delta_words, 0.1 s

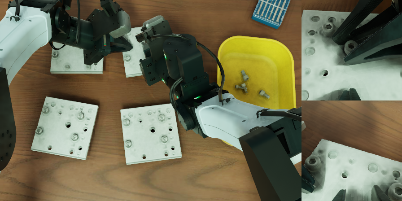R 10 661 340, -43 53 73, 87 2 49, 19. L -42 664 335, 80 60 6, 12 -7 -99, 0. Camera 712, 2 95 30, 100 -2 0

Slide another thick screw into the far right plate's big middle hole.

R left 1 up 30 away 5 tipaway 3 cw 1 tipleft 1 open 8 L left 5 down 15 near 3 tipnear 1 ccw 1 tipleft 2
